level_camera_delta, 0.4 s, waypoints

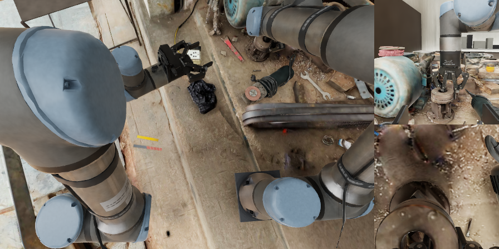R 369 770 538, 0 100 -2, 24 -2 -97, 33. L 90 649 424, 87 4 50, 50 -2 -87, 88. Camera 909, 4 97 25, 100 -4 0

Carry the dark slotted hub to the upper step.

R568425436501500500467 L642579554469469536500
